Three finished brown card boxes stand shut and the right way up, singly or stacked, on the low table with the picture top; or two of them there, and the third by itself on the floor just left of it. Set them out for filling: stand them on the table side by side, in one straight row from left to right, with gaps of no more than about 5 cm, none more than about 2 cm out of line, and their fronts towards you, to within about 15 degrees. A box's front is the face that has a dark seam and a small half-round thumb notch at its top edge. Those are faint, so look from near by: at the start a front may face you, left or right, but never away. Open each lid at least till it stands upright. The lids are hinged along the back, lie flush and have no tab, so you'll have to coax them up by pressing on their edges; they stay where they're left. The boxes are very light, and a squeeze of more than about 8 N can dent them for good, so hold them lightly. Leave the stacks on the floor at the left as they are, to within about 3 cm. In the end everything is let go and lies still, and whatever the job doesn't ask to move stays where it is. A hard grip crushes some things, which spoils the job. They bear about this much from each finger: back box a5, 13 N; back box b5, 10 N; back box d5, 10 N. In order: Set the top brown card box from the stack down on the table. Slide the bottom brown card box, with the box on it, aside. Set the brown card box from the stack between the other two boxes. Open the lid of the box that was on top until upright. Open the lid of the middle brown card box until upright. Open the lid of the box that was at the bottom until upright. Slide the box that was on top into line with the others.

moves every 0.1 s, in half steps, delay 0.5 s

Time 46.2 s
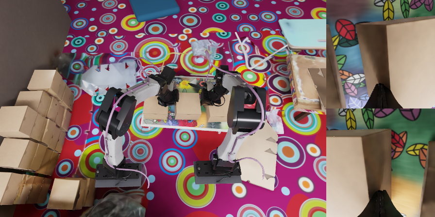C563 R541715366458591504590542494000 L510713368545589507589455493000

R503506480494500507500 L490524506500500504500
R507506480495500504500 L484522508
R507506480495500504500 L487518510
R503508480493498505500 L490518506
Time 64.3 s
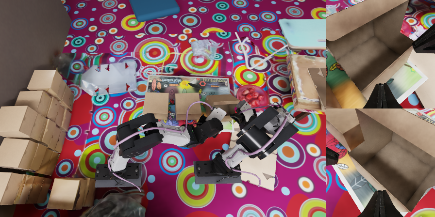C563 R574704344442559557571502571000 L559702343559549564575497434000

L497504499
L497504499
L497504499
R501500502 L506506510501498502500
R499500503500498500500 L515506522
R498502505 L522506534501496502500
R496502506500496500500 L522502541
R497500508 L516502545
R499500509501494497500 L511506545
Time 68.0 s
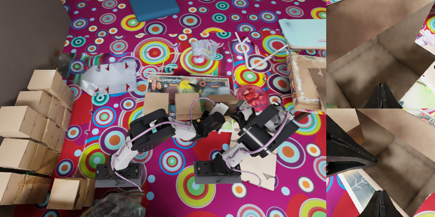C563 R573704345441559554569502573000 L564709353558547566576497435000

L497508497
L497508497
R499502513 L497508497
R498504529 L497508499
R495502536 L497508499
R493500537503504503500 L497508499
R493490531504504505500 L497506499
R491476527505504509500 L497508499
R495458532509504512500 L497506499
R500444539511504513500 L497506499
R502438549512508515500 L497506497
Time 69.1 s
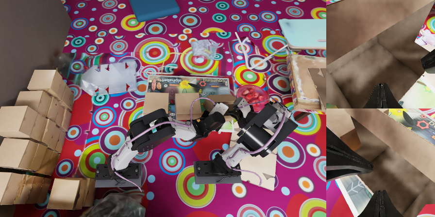C563 R572704349440560553567501574000 L564709353558547566576497435000

R497436553512512519500 L497506499
R495442553510516520500 L497506497
R499448554511518517500 L497506499
R501454553510520513500 L499504498
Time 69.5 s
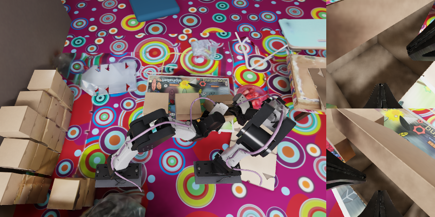C563 R572701354441558555568499574000 L564709354558547566576497435000

R504460554511520511500
R504466554510520509500
R503472552508520510500
R502480551505520509500
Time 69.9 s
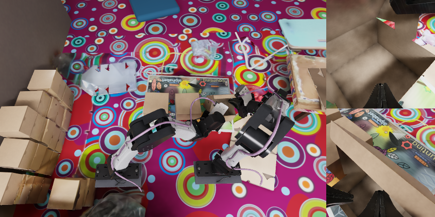C563 R571692362441553561572501569000 L564709354558547566576497435000

R502484551505520507500
R506490554503520503500
R509494557503522501500
R511498560504524499500
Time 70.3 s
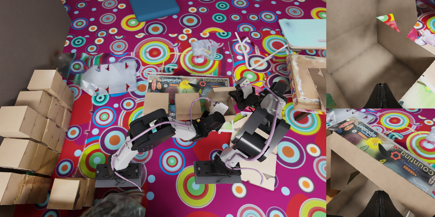C563 R571687368445550567578501563000 L564709354558547566576497435000

R511502562504526499500
R505512558504526499500
R500520556504528499500
R504520539504522499500 L498500501
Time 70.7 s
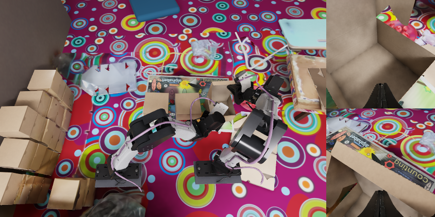C563 R570685377450548572583503556000 L564709354558547566576497435000

R513516527504516499500 L498498501
R522506502506512498500 L498492501
R522508479506508498500 L500486500
R527506449504506499500 L500474504
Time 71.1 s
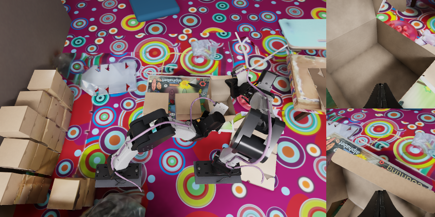C563 R568685383456548576587503549000 L564709354558548566576497435000

R533496431505504496500 L499462509
R539486423507500495500 L500450511
R533488419504496499500 L501440514
R524496424500492500500 L501432519506496493500
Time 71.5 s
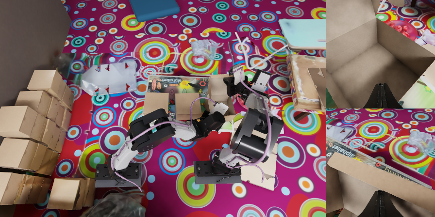C563 R568688383460548578590504544000 L564709354558548566576498435000

R522486429501490502500 L502422523507494491500
R526470434503490501500 L505408528508492488500
R525458447504490500500 L507402529511492485500
R521446455506490500500 L506386526512492482500
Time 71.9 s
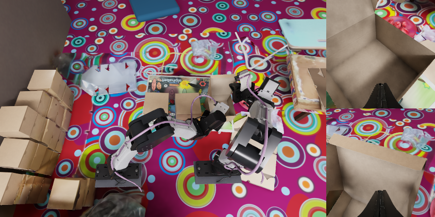C563 R576684373465547581592501539000 L564709353557553562574498433000

R516442459504490500500 L506368521515494477500
R508454467503492503500 L505364518516494475500
R501470476502492506500 L509360518518494469500
R491490482501492508500 L511366517519494467500
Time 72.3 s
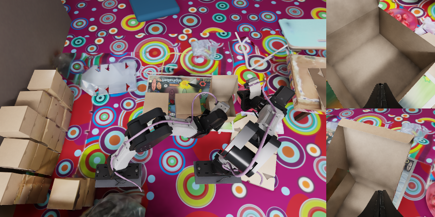C563 R583680363465549580592502539000 L562709353554559560574501433000

R493494488501494508500 L510374515519494467500
R498490490502498506500 L510382515519494467500
R502486493 L512382515519494467500
R504484494 L514380514519494467500
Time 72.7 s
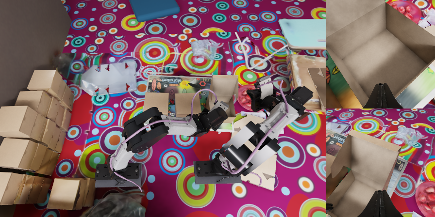C563 R585672358464549580591500541000 L559706351551562559574503433000

R505486496 L517378517520494464500
R504488499505498502500 L521380520520492464500
R504492499504498500500 L524386523520492464500
R504494500506498500500 L525388525520492464500
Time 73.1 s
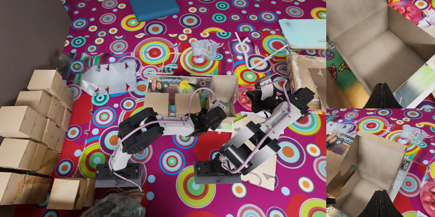C563 R584671357462549578591502542000 L557705350551563559574503433000

R505494502507498502500 L525388525520492464500
R507496502507500502500 L527388524520492464500
R505496502 L527392524519492467500
R503498503 L526412522516494470500
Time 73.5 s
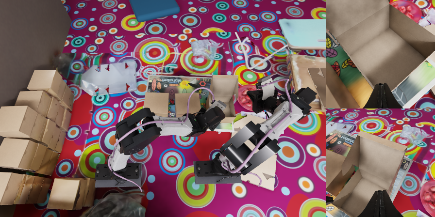C563 R584670356462549578590502543000 L556704350551563559574503433000

L525440516512496476500
L524460512508500482500
L520470507505500485500
L517480504505500490500
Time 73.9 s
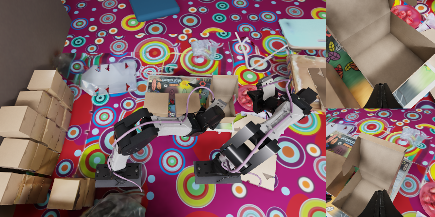C563 R584669356462547579590502543000 L556696351553557563576502435000

L510490503502500495500
L504498500
L502506499
L501508497
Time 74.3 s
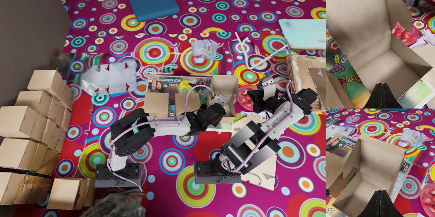C563 R584669356461547579590502543000 L558690353556551566577499436000

L499508498
L499510498
L499510498
L499508498
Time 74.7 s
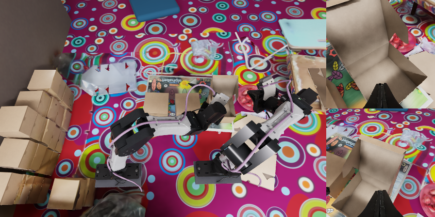C563 R584669356461547580590502543000 L559688353557548567577498436000

L499510498
L499508498
L499508498
R476520494496502500500 L488514513489498500500
R451538489493504498500 L474520527480496497500
R437544486492506497500 L467524536474494495500
R434538489493506492500 L460522546470490495500
R442536495492510490500 L460520546467490492500
R447540497490512491500 L465518537469492491500
R449542496490514491500 L464518535466492490500
R452542497493516492500 L464520533467492492500
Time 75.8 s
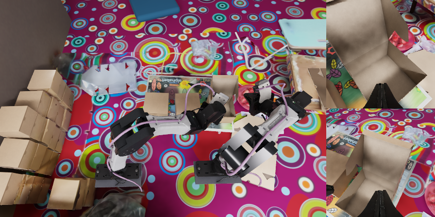C563 R576676353461548578590505543000 L556691357556553564578492438000

R454542497493518492500 L466518533467492492500
R454540498493518492500 L464520535467492492500
R455538500495520491500 L464526535465492492500
R460536503495522491500 L464532533463492493500
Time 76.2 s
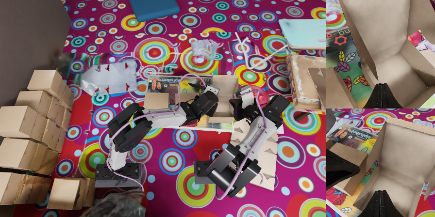C563 R565682351462552576591504542000 L551694364555558560581483444000

R460536503495524493500 L463538532463492493500
R464534506495526493500 L462540530461492494500
R464532507498528494500 L463538527464492495500
R465532509500530494500 L462534530463492493500
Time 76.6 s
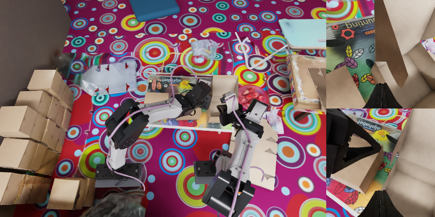C563 R551691348464558573591504542000 L545694372554564554583470452000

R466528511502532493500 L463534527463492493500
R470522516504532494500 L464532525463494493500
R490506523509532496500 L473530515471496496500
R498500527510534498500 L477528507473498498500
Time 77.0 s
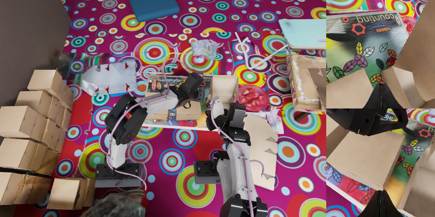C563 R540699345465562570591505542000 L539697378554569549584462461000

R495494526513530499500 L480526504475498497500
R485494521513522501500 L481524505477498496500
R488494520513520501500 L479524508478496498500
R493490522513520501500 L481522505480496499500
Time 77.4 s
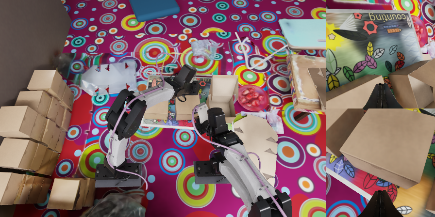C563 R530707342470568567593504538000 L534700385554573541584454471000

R492486523514518503500 L484520504482496498500
R492486523514516503500 L486520501484498498500
R491486521512514504500 L484520502484498498500
R490486519512512504500 L484520504485498499500
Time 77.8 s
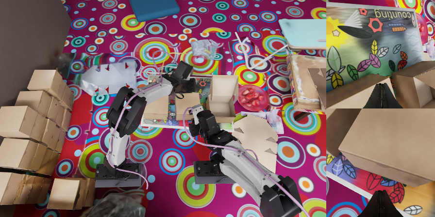C563 R527710342474570567594503533000 L532701387555575537583451475000

R491486516512510504500 L486518503487498499500
R494482517514510503500 L489516500489498498500
R498480518513510501500 L490516495489498500500
R501478519513510501500 L490516495489498500500
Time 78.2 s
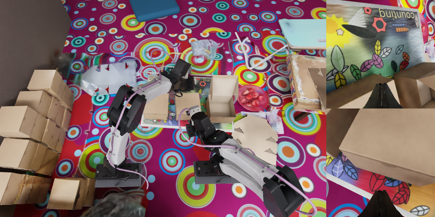C563 R525712342477570568595503530000 L531702388556576534583449478000

R503478518513508501500 L490516495491498499500
R501478519514508503500 L492516497491498499500
R501476519514506503500 L493514498494498500500
R499480515511506502500 L494514496
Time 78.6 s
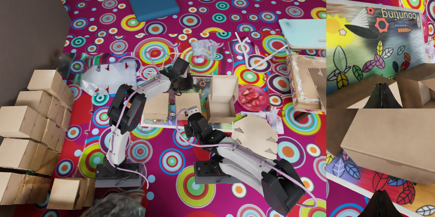C563 R524713342478571567596502529000 L530702389556576533583448480000

R502486510507504502500 L497508497
R500492506 L499502496
R499494503
R501496502
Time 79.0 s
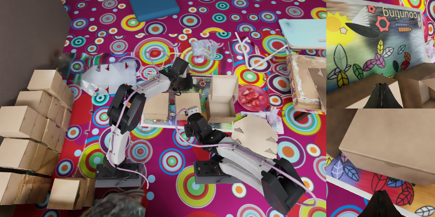C563 R524712343479569570596502527000 L529704389556577531583447482000

hold
hold
hold
hold
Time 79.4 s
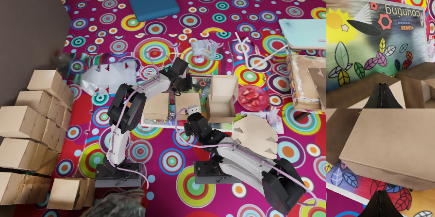C563 R525711344480567572597501525000 L529704389556577531583447483000

hold
hold
hold
hold
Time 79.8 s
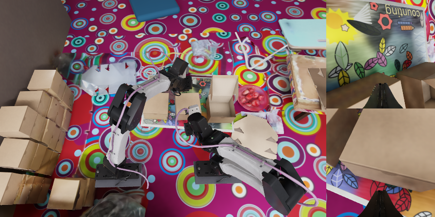C563 R525710344480566572597502525000 L529704389556577531583447483000

R497506503 L501506502501500502500
R497514508 L500512500
R497520510 L500518500500498504500
R498524511 L502524499500498506500
R501528508 L504526500500498506500
R503530507 L503530501500498506500
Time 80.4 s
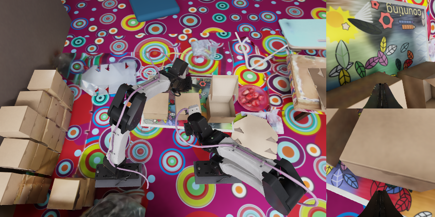C563 R524711344480567572597502525000 L529705388555577530583447483000

R503524507 L502530499
R502514510 L506526498
R501508513 L507522497
R502508512 L509520496
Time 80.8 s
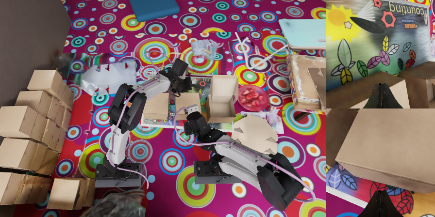C563 R524714345480568571597502525000 L528706388554579531584448484000

R502504510 L510516498
R500496511 L511512500
R500488511 L511508502
R496482512 L509508501
